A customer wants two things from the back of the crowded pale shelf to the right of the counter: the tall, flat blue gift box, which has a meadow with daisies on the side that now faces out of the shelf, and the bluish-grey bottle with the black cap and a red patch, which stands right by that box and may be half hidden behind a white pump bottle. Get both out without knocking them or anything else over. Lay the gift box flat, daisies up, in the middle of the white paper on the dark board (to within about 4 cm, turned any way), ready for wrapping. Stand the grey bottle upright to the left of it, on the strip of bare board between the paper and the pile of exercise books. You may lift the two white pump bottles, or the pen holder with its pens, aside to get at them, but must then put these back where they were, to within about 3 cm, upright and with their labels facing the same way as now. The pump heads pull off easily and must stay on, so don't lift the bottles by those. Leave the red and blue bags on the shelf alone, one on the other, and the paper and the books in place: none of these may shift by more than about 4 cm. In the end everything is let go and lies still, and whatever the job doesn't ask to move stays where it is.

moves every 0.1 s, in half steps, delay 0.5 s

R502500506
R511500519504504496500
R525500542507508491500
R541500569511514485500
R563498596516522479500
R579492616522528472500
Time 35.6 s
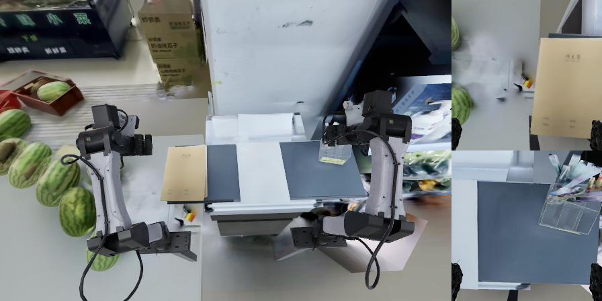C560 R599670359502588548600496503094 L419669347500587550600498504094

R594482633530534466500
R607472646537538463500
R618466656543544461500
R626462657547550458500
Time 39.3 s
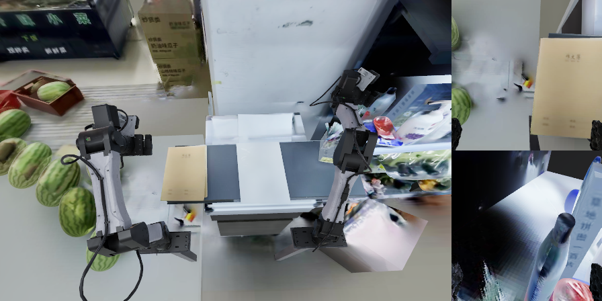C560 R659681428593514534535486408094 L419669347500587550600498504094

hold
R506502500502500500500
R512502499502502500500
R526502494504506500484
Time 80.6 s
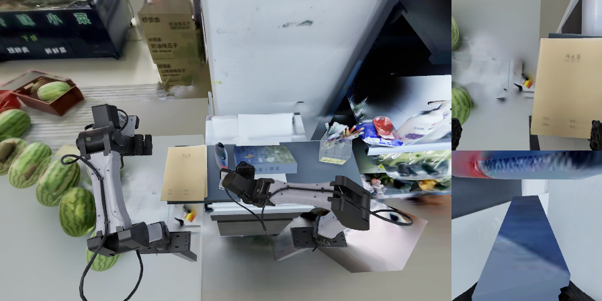C560 R513707355490548587503413549034 L419669347500587550600498504094

R504496504
R506496504
R506502504
R504508504
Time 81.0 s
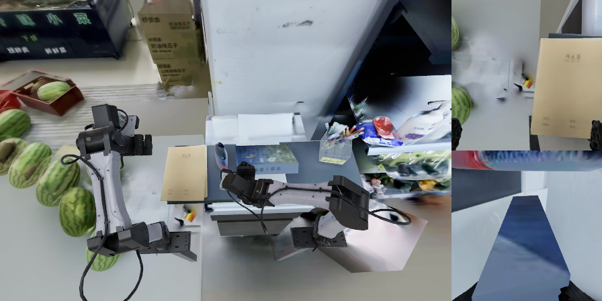C560 R514708355492547588501412547034 L419669347500587550600498504094

R504510504
R506514504
R506516504
R504514504
R504514504
R502514504
R504512504
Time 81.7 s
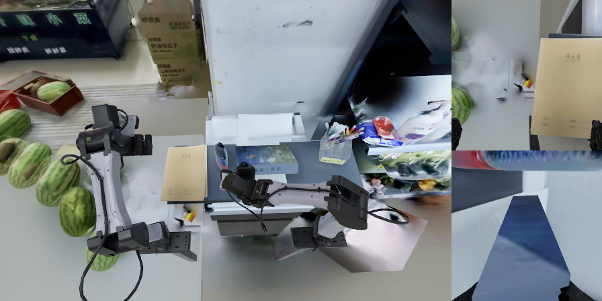C560 R514709355493547588501412547034 L419669347500587550600498504094

R504514504
R504514504
R504512504
R504514504
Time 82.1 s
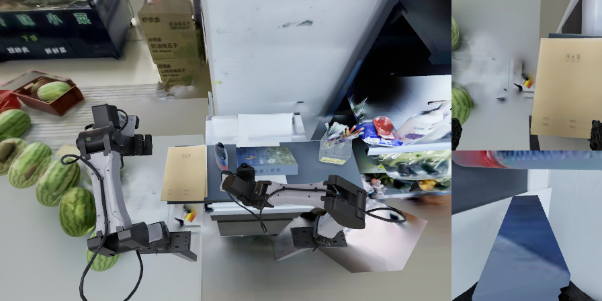C560 R514712355493547588500412547034 L419669347500587550600498504094

R504514504
R504514504
R502518502
R502520502
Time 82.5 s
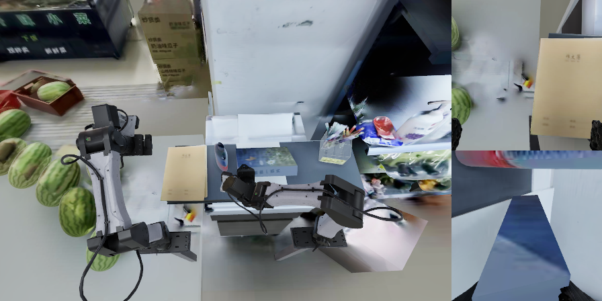C560 R514714355493547588500412547034 L419669347500587550600498504094

R502520502
R502522500
R502526500
R502528498
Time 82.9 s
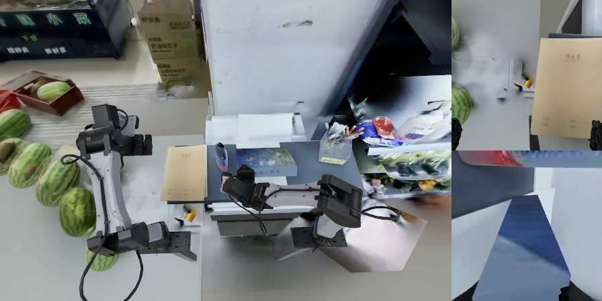C560 R515716355493546589500411546034 L419669347500587550600498504094

R502532498
R500536496
R500538496492500501490
R500542494492498501490
